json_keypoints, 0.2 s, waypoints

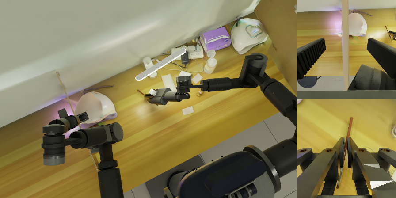R 544 23 40, 46 33 -83, 60 -80 0, 6. L 462 384 423, 30 2 -95, -1 -100 -2, 75. Camera 133 202 1429, 27 -12 -95, -43 -90 -1
{"right": {"points": [489.4, -17.4, 139.0, 536.5, 32.9, 39.9, 551.7, 12.3, 40.0]}, "left": {"points": [425.8, 382.1, 537.0, 461.6, 337.1, 421.5, 462.3, 431.9, 423.7]}}

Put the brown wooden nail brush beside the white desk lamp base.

{"right": {"points": [489.1, -16.6, 138.2, 538.5, 31.5, 39.5, 550.3, 15.3, 39.5]}, "left": {"points": [425.6, 379.4, 537.1, 461.2, 334.3, 421.5, 462.1, 429.1, 423.7]}}
